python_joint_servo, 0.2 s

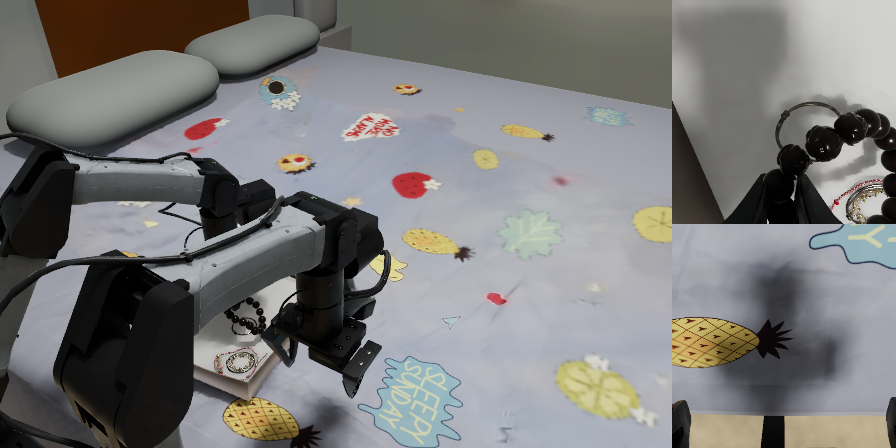R joints -5 91 79 -79 0 -5, 272 -223 407, -1 0 -100, 1 -100 0, 98. L joints -22 123 102 -70 3 -19, 379 39 323, -3 -4 -100, -5 -100 5, 15. Camera -119 -486 976, 70 43 -57, 52 -85 0
right.servo_j([-0.082, 1.585, 1.382, -1.380, 0.001, -0.089])
right.gripper.move(0.098)
left.servo_j([-0.383, 2.151, 1.789, -1.225, 0.051, -0.333])
left.gripper.move(0.015)

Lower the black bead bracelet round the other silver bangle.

left.servo_j([-0.360, 2.169, 1.722, -1.136, 0.050, -0.311])
left.gripper.move(0.007)
